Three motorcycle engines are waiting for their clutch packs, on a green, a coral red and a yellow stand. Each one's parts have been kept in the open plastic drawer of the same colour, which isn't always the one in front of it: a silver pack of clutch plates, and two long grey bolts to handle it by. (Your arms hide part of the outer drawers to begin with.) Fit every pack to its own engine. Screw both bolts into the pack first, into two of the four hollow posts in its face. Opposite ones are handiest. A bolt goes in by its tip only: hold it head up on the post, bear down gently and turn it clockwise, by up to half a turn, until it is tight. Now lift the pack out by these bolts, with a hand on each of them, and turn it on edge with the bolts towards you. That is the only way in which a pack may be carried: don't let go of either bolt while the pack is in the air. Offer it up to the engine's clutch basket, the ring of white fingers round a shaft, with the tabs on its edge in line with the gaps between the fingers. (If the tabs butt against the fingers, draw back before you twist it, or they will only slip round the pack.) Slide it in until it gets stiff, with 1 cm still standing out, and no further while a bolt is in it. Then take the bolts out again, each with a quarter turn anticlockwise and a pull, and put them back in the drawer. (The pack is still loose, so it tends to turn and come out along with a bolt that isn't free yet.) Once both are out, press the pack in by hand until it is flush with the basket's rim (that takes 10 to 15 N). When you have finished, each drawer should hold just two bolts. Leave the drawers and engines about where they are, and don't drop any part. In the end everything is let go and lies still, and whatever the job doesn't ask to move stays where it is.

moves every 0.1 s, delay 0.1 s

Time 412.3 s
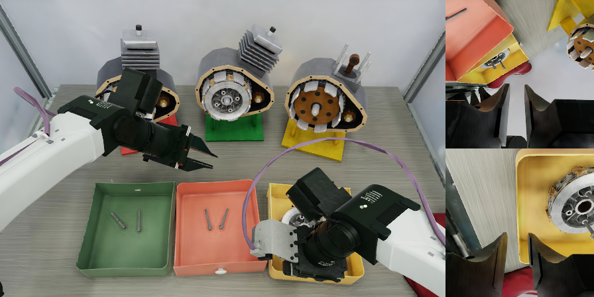C553 R546652292481598504510497599024 L494630342555580524532453582018

R502495498
R502496499
R501496499
R500497500
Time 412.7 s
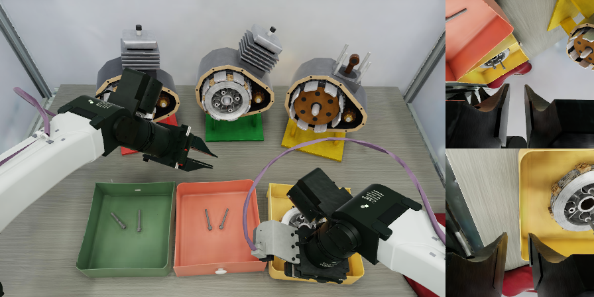C553 R547652292482598504510498599024 L494630342555580524532453582018

hold
hold
hold
hold
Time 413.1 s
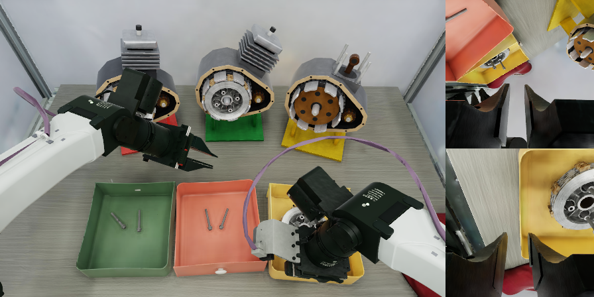C553 R547651292482598503510498599024 L494630342555580524532453582018

hold
R504498511499508500508
R509495522498516500508
R510494527497523500506
R511497524496526499500
R508500515495525499500
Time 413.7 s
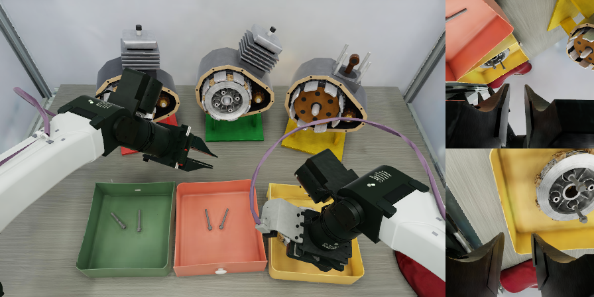C553 R549648300482598507528498596031 L494630342555580524532453582018

R506501512495526499500
R506501511495527500500
R505502511495528500500
R505502509495528500500 L507502496505506502514
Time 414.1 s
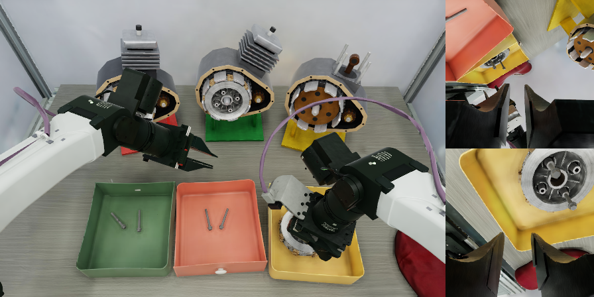C553 R551648303483598508548501588031 L494630342555580524532453582018

R504502509495528499500 L514504492511511505514
R503502508495528499500 L518506490516516507510
R503502508495528499500 L521509488519519508500
R504503508495529499500 L520510488520520509500
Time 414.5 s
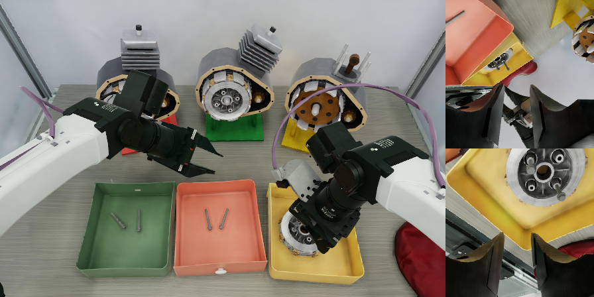C553 R551647306485599509569504572031 L497630340555579525540448575031

R504503508495529499500 L517509490521519509500
R504503507495529499500 L517507492522519509500
R503503507495529499500 L517506491523519509500
R503502507495529500500 L517506492523519509500
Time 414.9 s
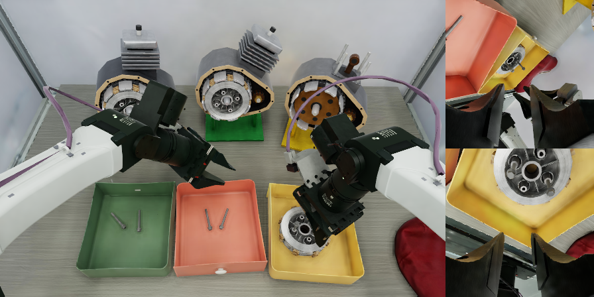C553 R552647309487599509587507548031 L504634336555579529559440554031

R503502507495529500500 L517506492523519509500
R504503507495529499500 L517506493523519508500
R504503506495529499500 L517506493523519508500
R503504506495529499500 L517506492524519508500
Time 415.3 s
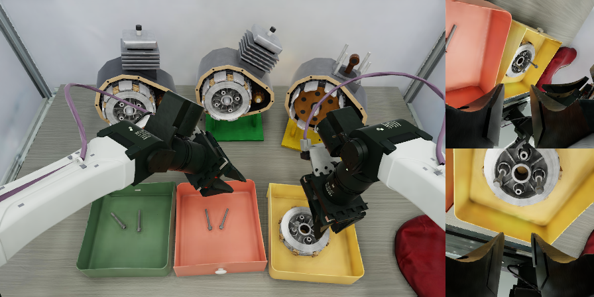C553 R553646311489599509596509526031 L509636333555577532570437534031

R504504506495529499500 L518505493524519508500
R504503507495529499500 L518504493524519508500
R504503507495529499500 L518504494524519508500
R503503506495529499500 L518505494524519508500
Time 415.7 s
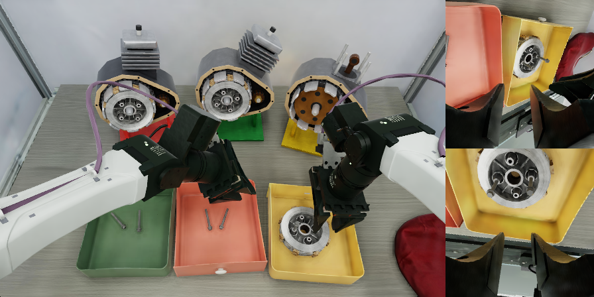C553 R553646314491599508599510496031 L515638328557574536578438505031

R503504506495529498500 L518506493524519508500
R504504506495529498500 L518507493524519508500
R504504506495530498500 L518508494524519508500
R505504506495530498500 L518508495524518508500
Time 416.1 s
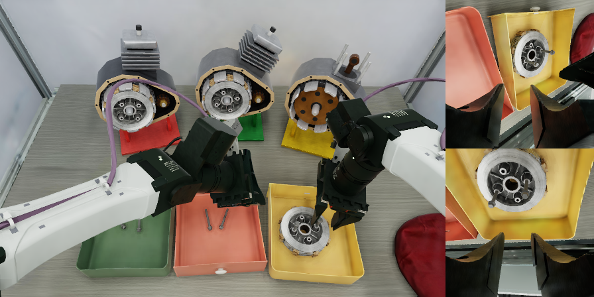C553 R554645316493599507595509469031 L520640324559571539580445478031

R505504505495530498500 L519508495523518509500
R505504505495529498500 L519510495523518509500
R505504505495529498500 L519512494523518509500
R505504506495529498500 L519516495522518509500
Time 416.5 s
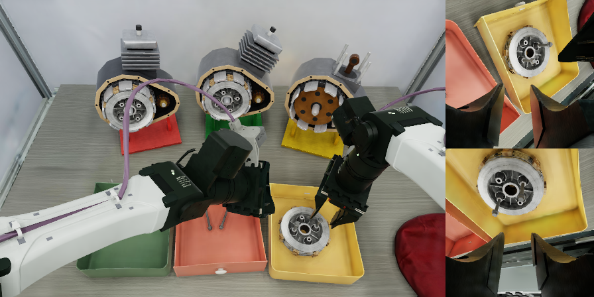C553 R554645317494600506583508445031 L526639321563565542577456453031

R505504506495530498500 L519520494522518510500
R505504505495530498500 L519520494522518510500
R505505505494530499500 L519519494522518510500
R505505505494530498500 L519517493522518510500
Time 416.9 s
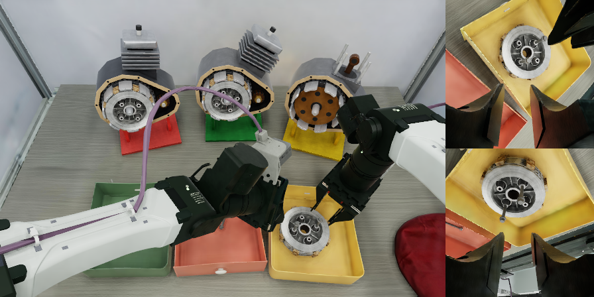C553 R555645319495600505568507427031 L530642318565563542570470436031

R505505505494530498500 L520516494522518510500
R505508504494528498500 L520518495521518509500
R505510503495525498500 L520520496520517509500
R505511501495518498500 L514518499515512506500
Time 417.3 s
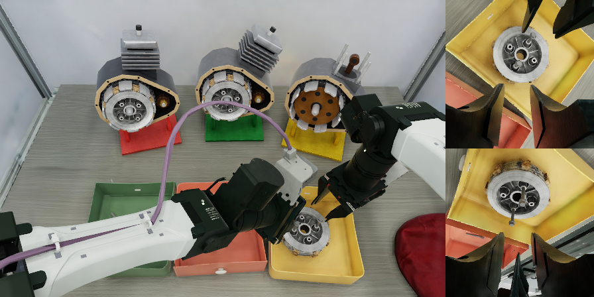C553 R555645321495600503546504411031 L535645315569560541559488420031

R505515499496512498500 L512517501511507504500
R504520498496507498500 L510516504507504502500
R504523497496504498500 L510517504505502501500
R504523497497503498500 L509519503504501501500
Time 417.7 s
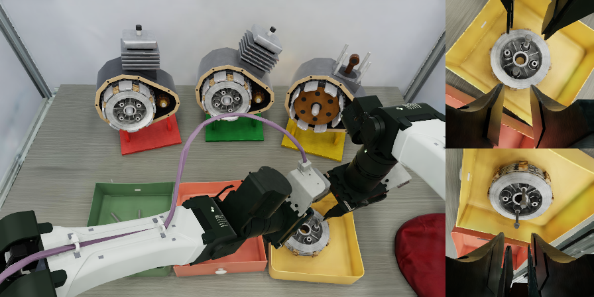C553 R555646321496600501535503406031 L538648315570558541552497415031

R504522499498502498500 L509516503503501501500
R504521499498502498500 L510513502503501500500
R503521499 L510513502503501500500
R503520499 L510512502503501500500
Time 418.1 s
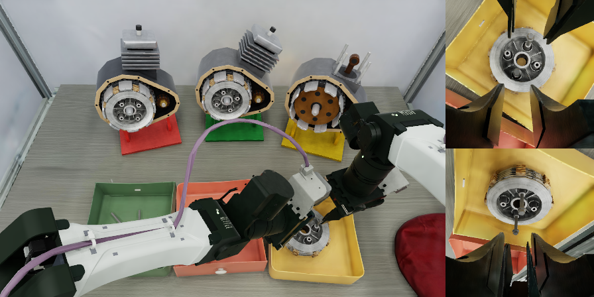C553 R555649321496600501533502406031 L539652316569559541552499414031

R504518498498500498500 L509508501503501500500
R504515498 L508505501503501500500
R504513498498500498500 L508502501503500499500
R504512497497500498500 L508502501503500499500
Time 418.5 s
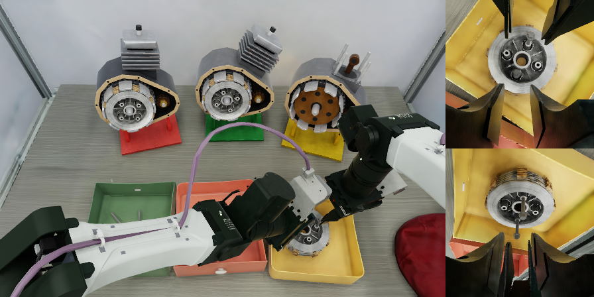C553 R555651322496600501533503406031 L540653316569560541551500414031

R504512496497500498500 L508502501503500499500
R504511496497500498500 L507502501
R503507498 L505500502
R502502500 L502498503
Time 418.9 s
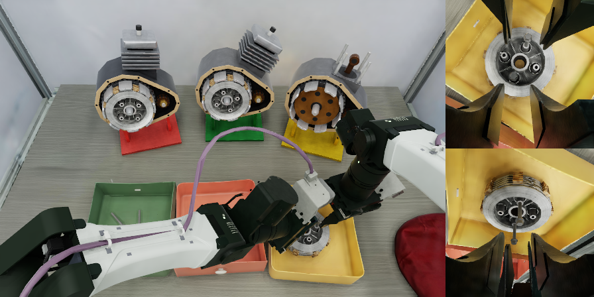C553 R556653321497600499533500406031 L541655315569559542551501414031

L501496502
L500497501
hold
hold
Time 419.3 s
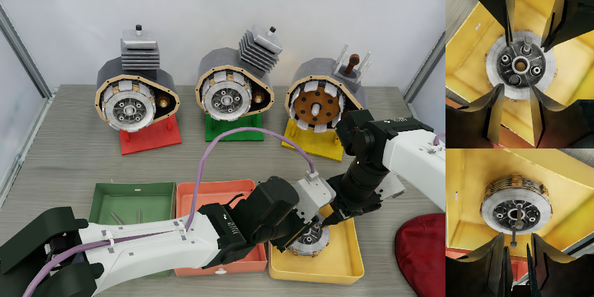C553 R556654321498600498533499405031 L542654316570558542551502414031

hold
R499504500 L501502503
R498508500 L502504507
R498508500 L502504507
R498509500 L502508507
R498509500 L502510505
R498510500 L502510505
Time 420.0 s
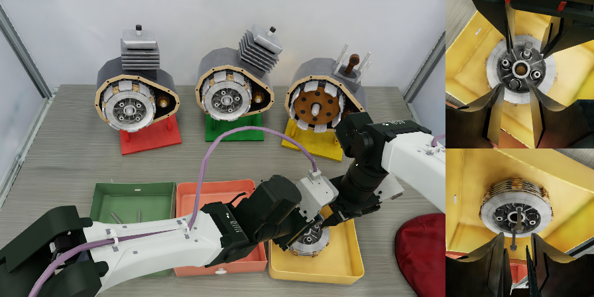C553 R556656321497600499533500405031 L543654317570557543551502414031

R498512499 L503509505
R497511500 L503509506
R497511500 L503508506
R497508500 L502507505
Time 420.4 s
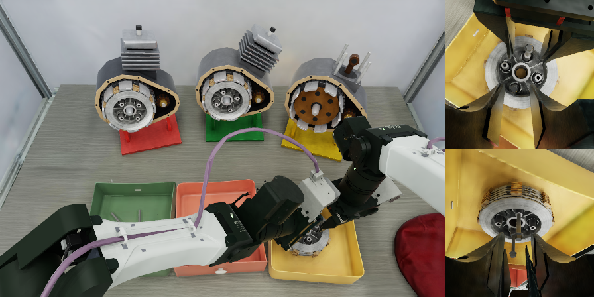C553 R556659321497600499533499405031 L545656318570558543551502414031

R498505500 L500506504
R498503499 L499504504
R498502499 L499503504
R498502498 L499504503
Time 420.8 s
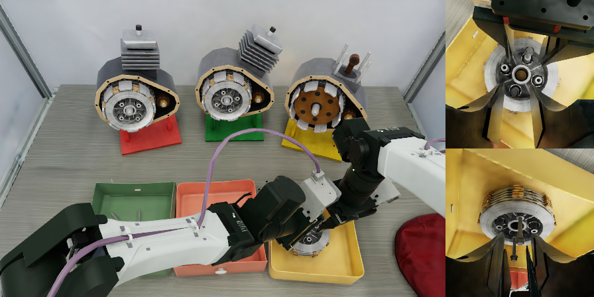C553 R556660321497600499533500405031 L545656318570557543551502414031

R498502498 L498504503
R499502498 L497504503
R499501499 L498502501
hold
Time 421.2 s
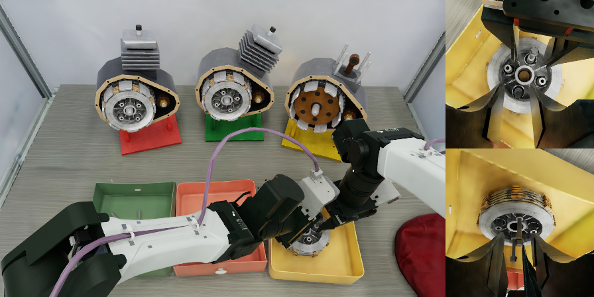C553 R556660321497600499532500405031 L545657320569558543552502414031

L500501498
L500501498
L500501498
L500501498
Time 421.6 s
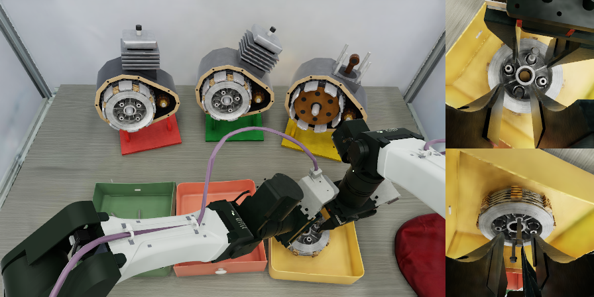C553 R556660321497600499532499405031 L545657320570558543551502414031

hold
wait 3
R499500500500500500469 L500501499500501500468
R499500500500500500469 L499501499500501500468
R500500500500500500480 L499501500500501500479
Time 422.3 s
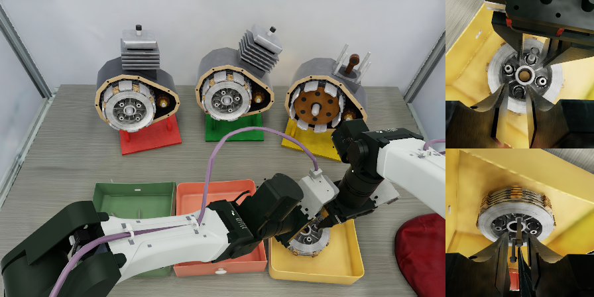C553 R556660321497600498532499405015 L545657319570558542551502414015

R500500500500500500492 L499501500500500500492
R500500500500500500492 L499501500500500500492
R500500500500500500492 L499501500500500500492
hold
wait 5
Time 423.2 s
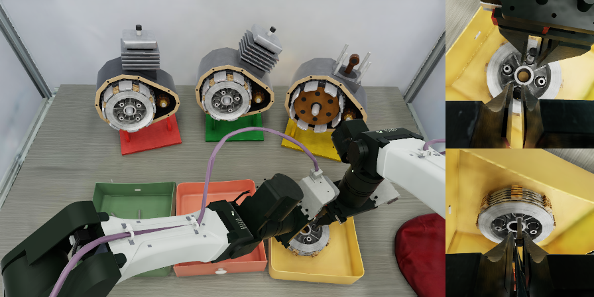C553 R556660321497600499532499405009 L545657319570557542550502414009

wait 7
R500493500 L499494500
R500486500 L499487500
R500471501 L499472500
R500456501 L499458500
R500437502 L498438501
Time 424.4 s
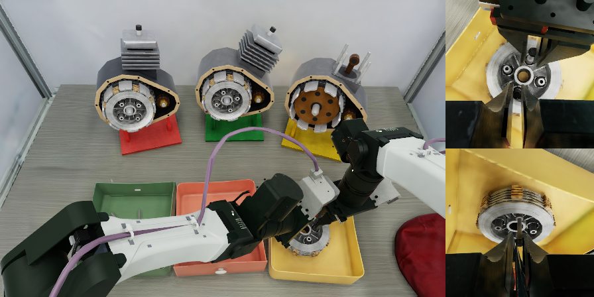C553 R556659321498600498532498405009 L545656319571557542550502413009

R499423503503500501492 L497424502
R498421502511502502492 L497422501508502500492
R497424500517504502492 L498425498515505500492
R498434498523506502492 L497435497521507500492
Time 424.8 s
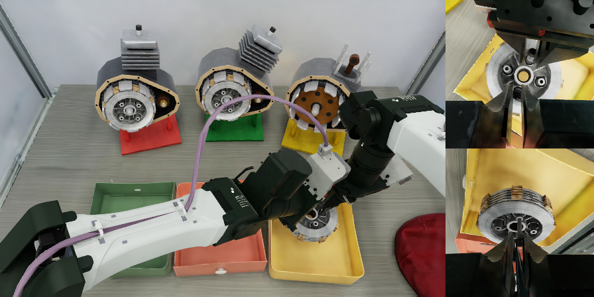C553 R556643323500600500532500405009 L545641322571556543550503414009

R499437499526508501492 L499438499525509499492
R500443504529509501492 L499445506528508499492
R500451507530509501492 L498453511529507499492
R498461511530509502492 L496462515530506499492
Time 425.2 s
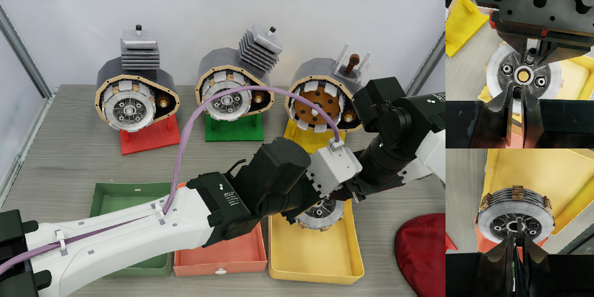C553 R556629322502598521524520405009 L545627321576546546541521411009

R497465514531508502492 L496467517531505499492
R496466518533508502492 L496468519532505498492
R496465521535509502492 L496466522533505497492
R496464524536509503492 L496465525533505496491
